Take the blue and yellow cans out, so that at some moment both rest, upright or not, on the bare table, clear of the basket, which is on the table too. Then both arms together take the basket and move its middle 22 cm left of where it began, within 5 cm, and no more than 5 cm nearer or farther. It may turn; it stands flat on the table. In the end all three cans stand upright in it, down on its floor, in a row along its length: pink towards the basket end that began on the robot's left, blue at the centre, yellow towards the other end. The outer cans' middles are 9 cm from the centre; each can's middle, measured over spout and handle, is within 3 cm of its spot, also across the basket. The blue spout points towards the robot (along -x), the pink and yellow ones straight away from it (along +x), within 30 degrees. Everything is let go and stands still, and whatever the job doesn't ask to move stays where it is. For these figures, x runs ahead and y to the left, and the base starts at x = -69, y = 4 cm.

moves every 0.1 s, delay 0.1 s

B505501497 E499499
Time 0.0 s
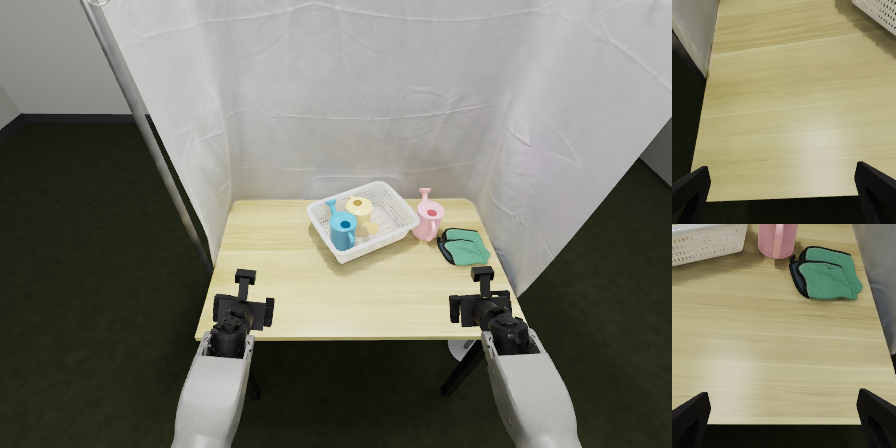C547 R587685361507561579599486501089e579656210 L447689360493563578599514497089e452656209 E500547

L497502500 B510501499
L497502500 B514502500
L498501500 B518502500
B520503500
B520504500
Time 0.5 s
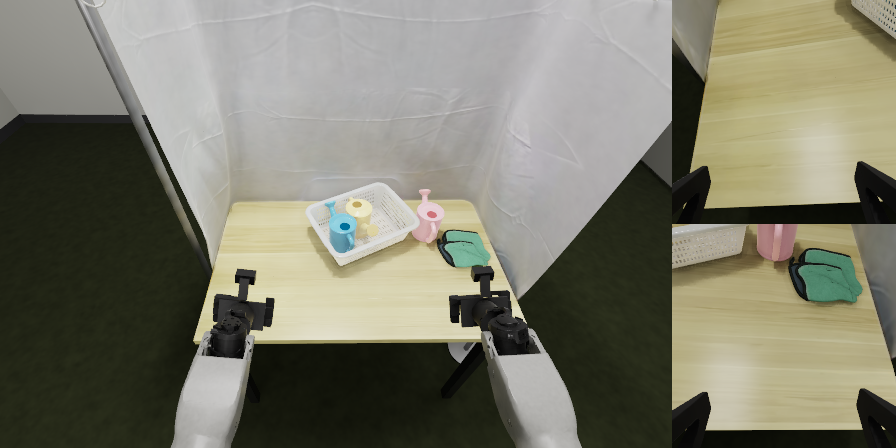C547 R587685361507561579599486502089e579656209 L447689359493563578599514498089e453656208 E500547

B521504500
B521504500
B521504500
B520504500
B520504500
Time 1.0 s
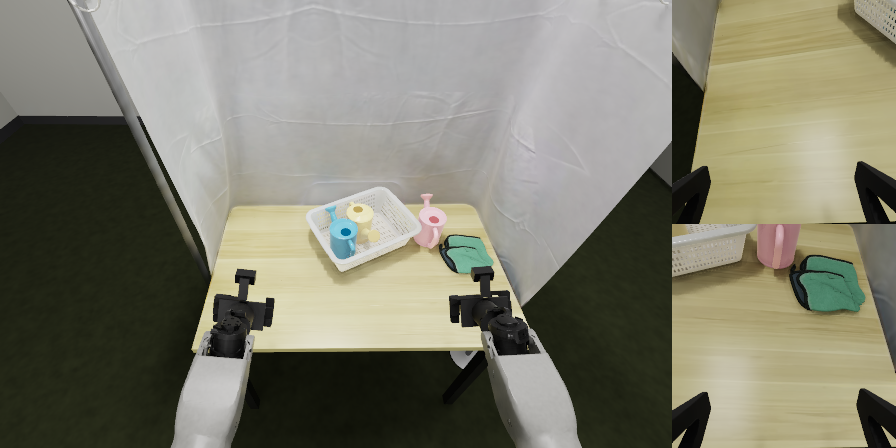C547 R588688362507561579599486502089e580659211 L448692361493563578599514498089e454659210 E500547

B520504500
B520504500
B520504500
B520504500
B520504500
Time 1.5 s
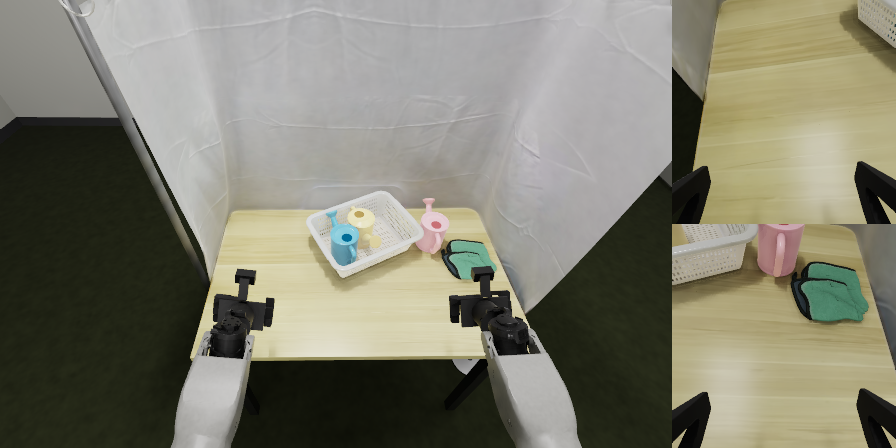C547 R587684362507561579599486502089e580654210 L447687359492563578599514498089e454654208 E500547

B521504500
B521504500
B521504500
B520504500
B520504500
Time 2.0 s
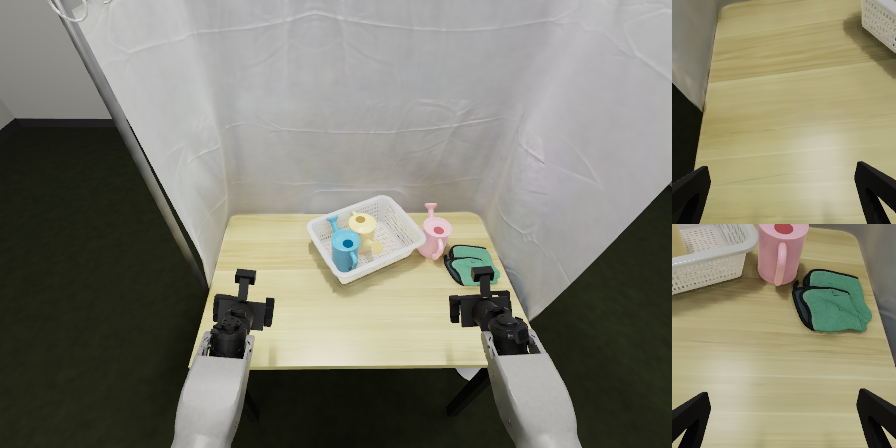C546 R587683363507561579599486501089e579653212 L447686362493563578599514497089e452653211 E500547

B520504500
B520504500
B520504500
B520504500
B520505500
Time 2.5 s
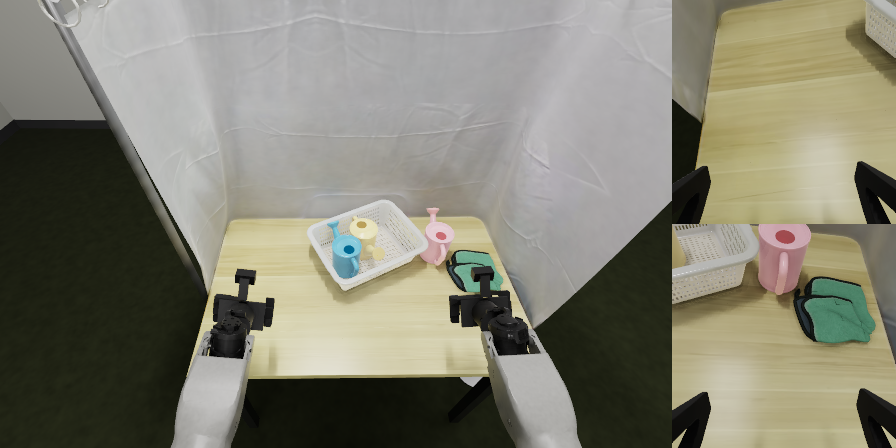C548 R583681359508561579599486501089e574651208 L443684359494563578599514497089e447651208 E500547

B521505500
B521504500
B521504500
B521504500
B520504500
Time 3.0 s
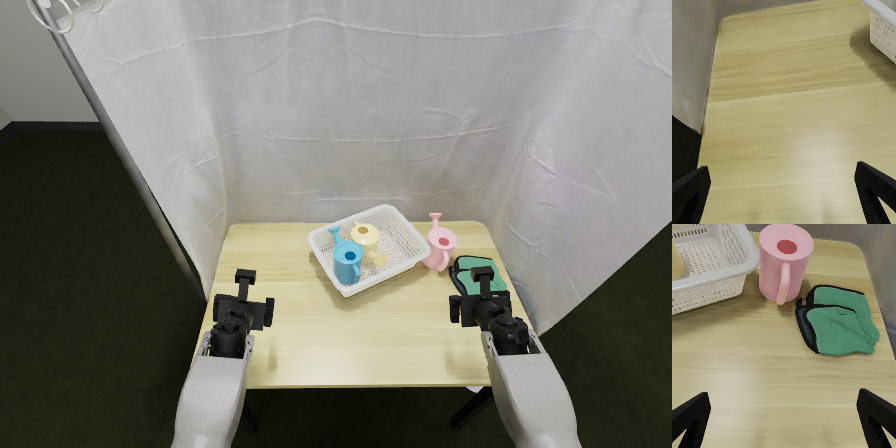C547 R591682364507561579599486501089e582652212 L451685363493563578599514497089e456652212 E500547

B520504500
B520504500
B520504500
B520504500
B520504500
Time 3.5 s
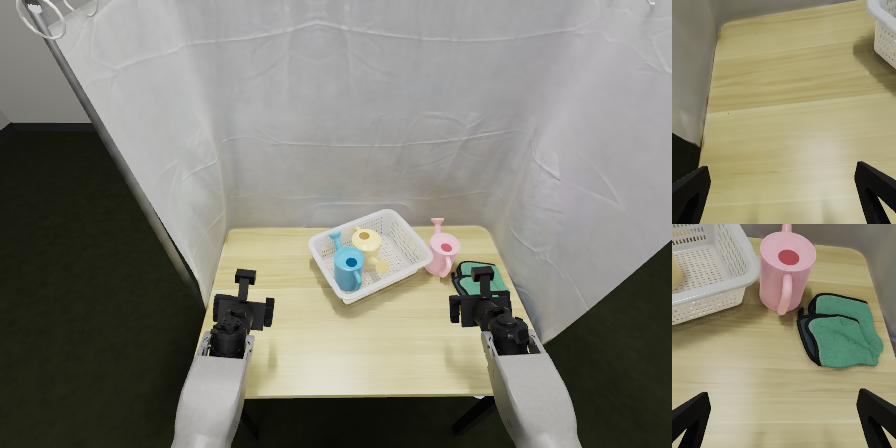C547 R586684361507561579599486502089e578655209 L446688359493562578599514498089e452655208 E500547

B520504500
B521504500
B521504500
B521504500
B521504500
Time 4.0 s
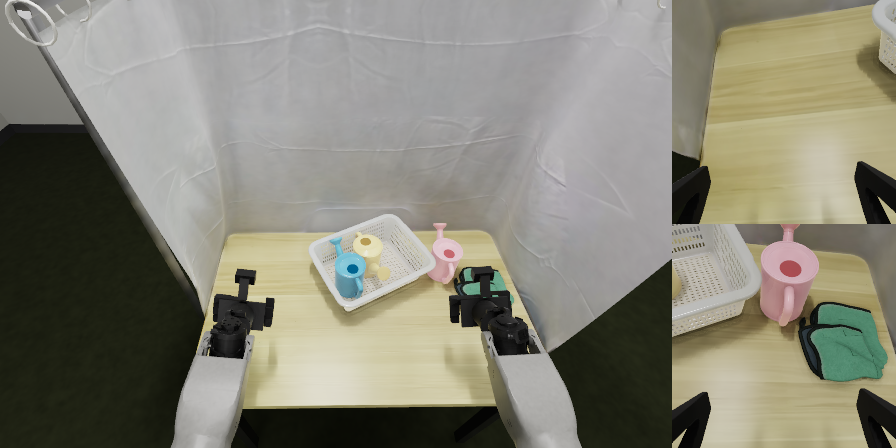C547 R588688364507561579599486502089e581658213 L448691363493562578599514498089e454659212 E500547

B520504500
B520504500
B520504500
B520504500
B520504500
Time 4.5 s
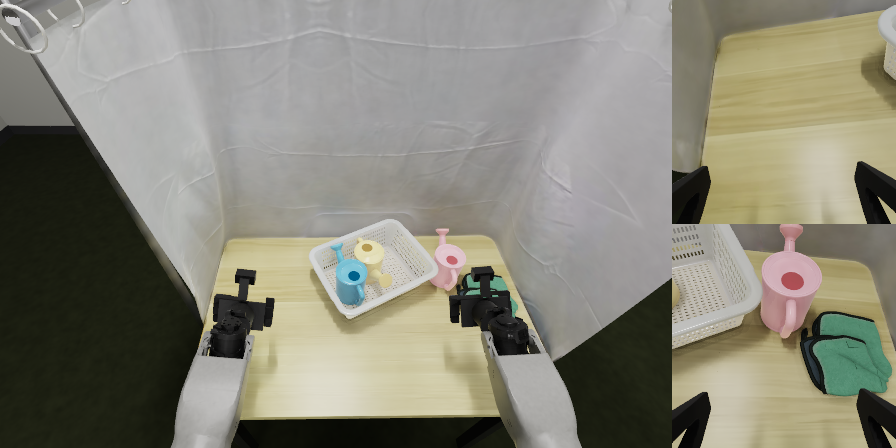C547 R588685360507561579599486502089e581655209 L448688358492562578599514498089e455656207 E500547

B520505500
B520505500
B520504499
B521504500
B521504500
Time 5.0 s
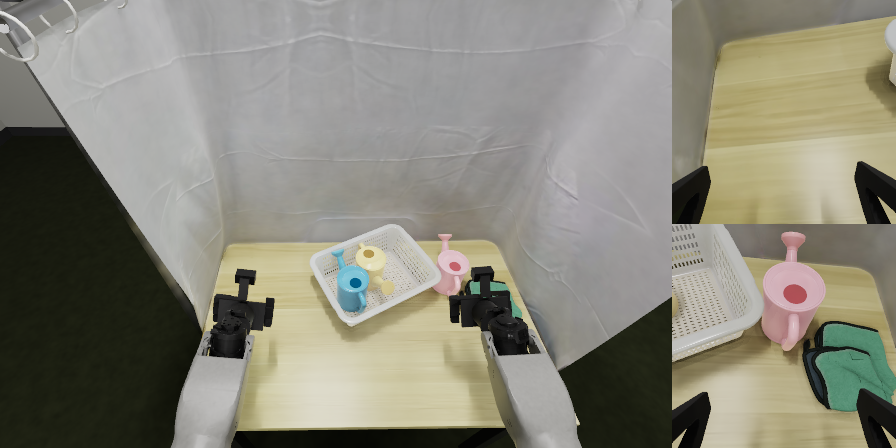C546 R587682364506561579599486503089e581653212 L447686361492562578599514499089e455653210 E500547

B521504500
B521504500
B520504500
B520504500
B520504500
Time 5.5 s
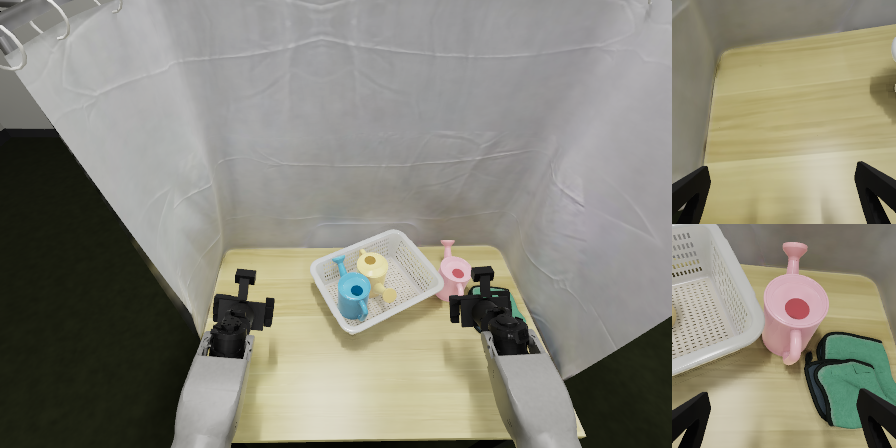C546 R585682363507561579599486502089e577653212 L445686362493562578599514498089e451653211 E500547

B520504500
B520504500
B520504500
B520504500
B520504500
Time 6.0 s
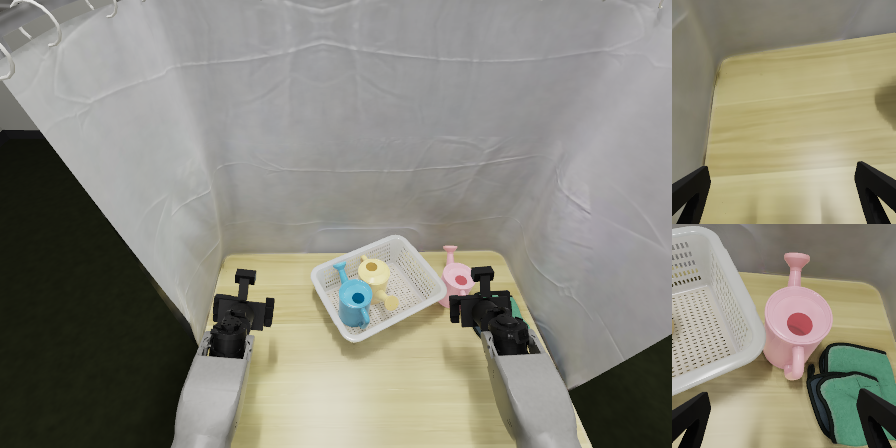C547 R586683361507561579599486501089e578654209 L446687360493562578599514497089e451654209 E500547

B521504500
B521504500
B521504500
B521504500
B520504500
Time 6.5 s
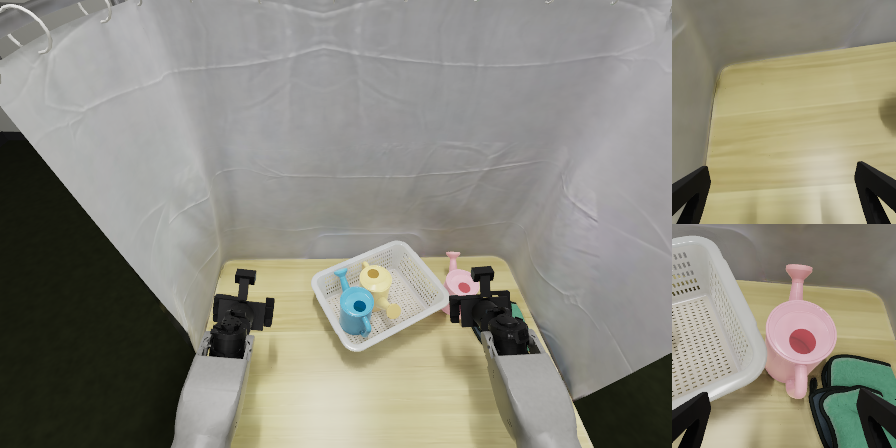C546 R589682364508561579599486501089e580653212 L449686363493562578599514497089e454653212 E500547

B520505500
B520505500
B520504500
B520504500
B520504500
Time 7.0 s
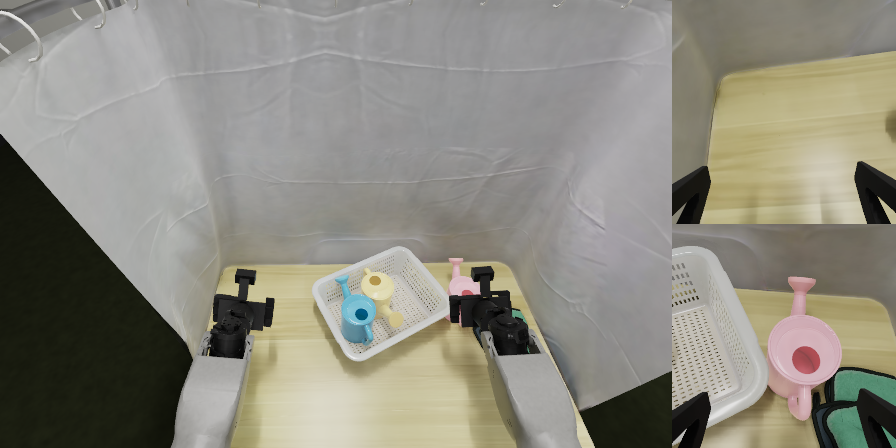C548 R583687366506561579599486503089e577657214 L443690362492562578599514499089e451657211 E500547

B520504500
B521504500
B521504500
B521504500
B520504500
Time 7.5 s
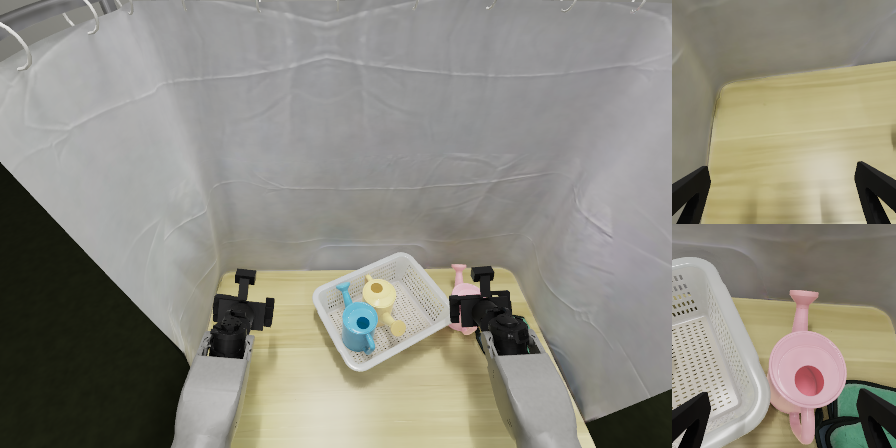C547 R587684363507561579599486502089e580654211 L447687360492562578599514498089e454655209 E500547

B520504500
B520504500
B515504500
B511503500
B506502500
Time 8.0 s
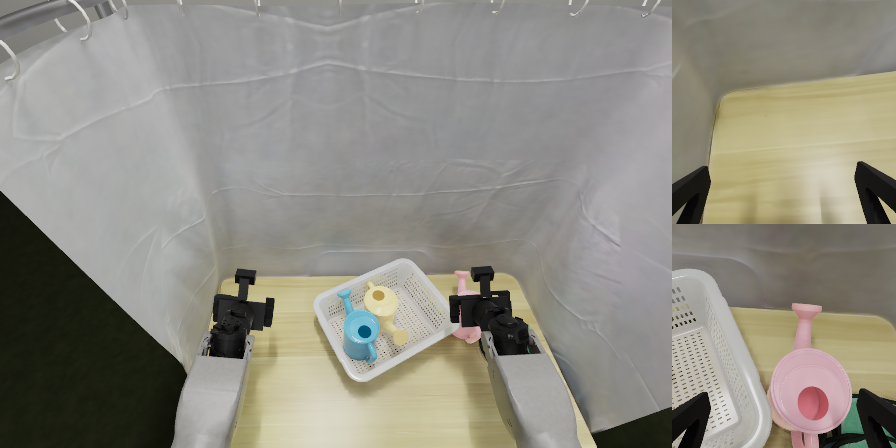C547 R590686365507561579599486502089e584656213 L450689362492562578599514498089e457656211 E500548

hold
hold
E500588
E500588
E500547
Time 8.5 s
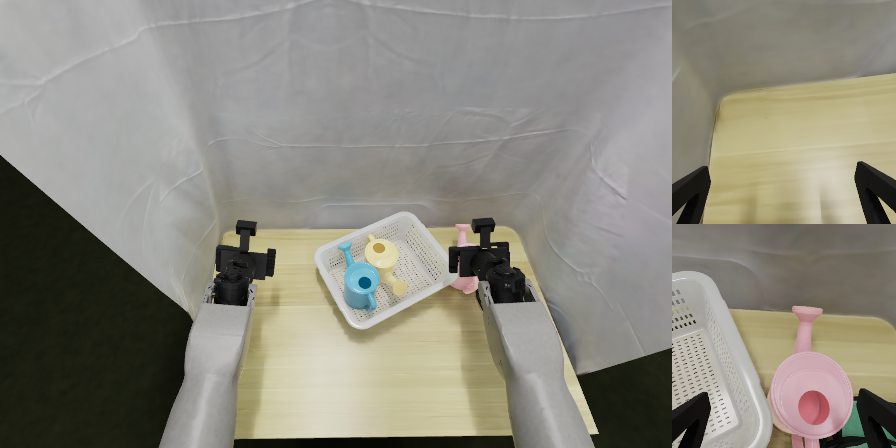C555 R584685359508561579599486500089e574655208 L444688359494562578599514496089e447656208 E500556

E500506
hold
R492501498500498500500e501500498
R470503492499494501500e504500492
R441506481498489502500e508499484
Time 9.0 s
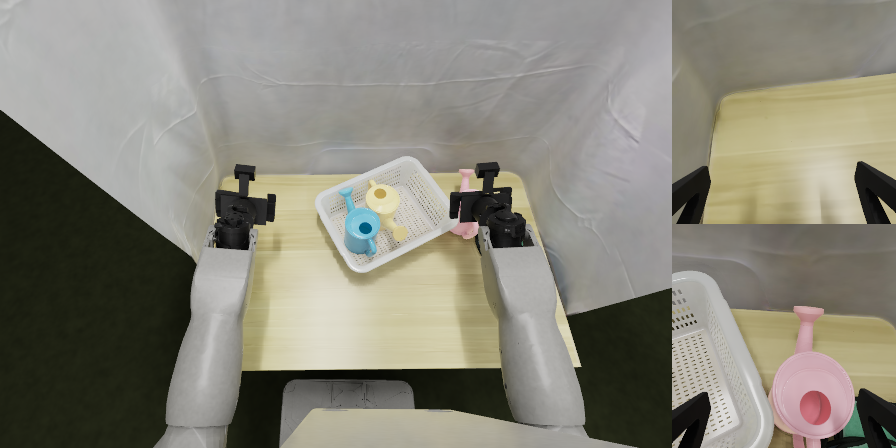C564 R581678364505561579599487504089e577649211 L445682363493562578599514497089e450649212 E500564

R418511467497485504500e511498475
R411515453496483504500e514497470
R414517443495482504500e516496469
R422514440495484504500e516495471
R440511448495487504500e514495477
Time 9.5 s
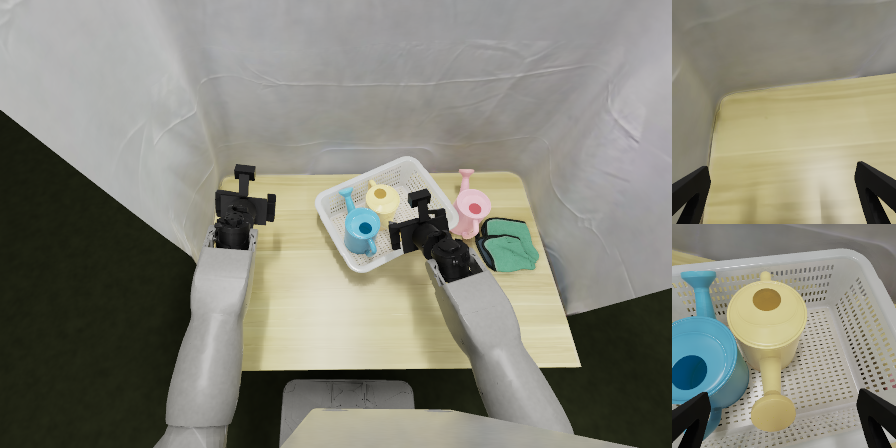C564 R535684342477565572594497533089e581648201 L445682363493562578599514497089e450649212 E500564

R465506465496492503500e509497486
R489503486498497501500e505498494
R502499499
R502498503
R501498502
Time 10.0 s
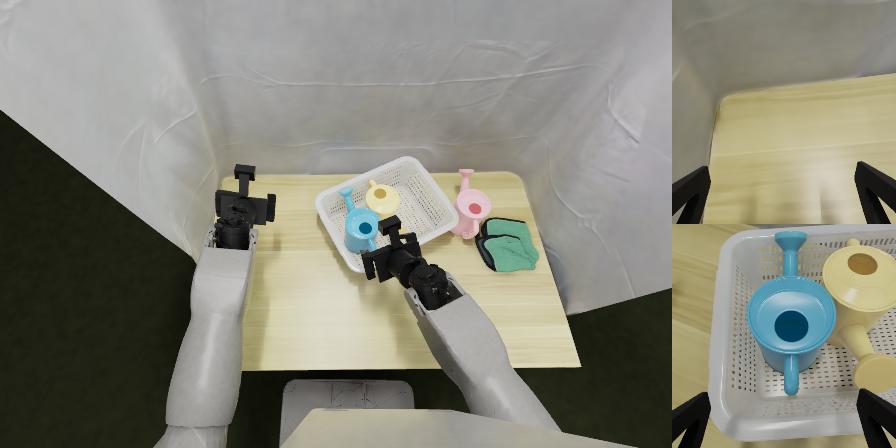C564 R525687332469568567591502540089e584646196 L445682363493562578599514497089e450649212 E500564

R501499501
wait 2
R500508505498500498460
R499517510495501497460
R498527516493501496465
R495530517493501497486
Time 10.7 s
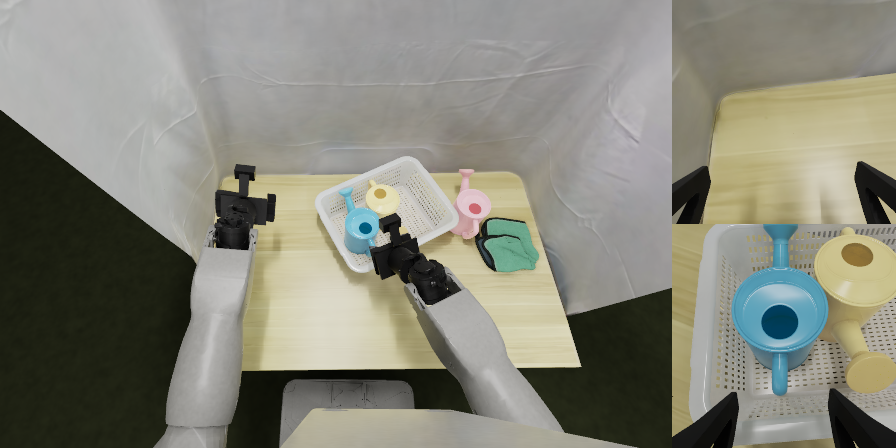C564 R528693335474572564592499539041e583647200 L445682363493562578599514497089e450649212 E500564

R492529513494500498500
R494527509496500498500
R496520505
R497515502e502500507
R497508500e505500505
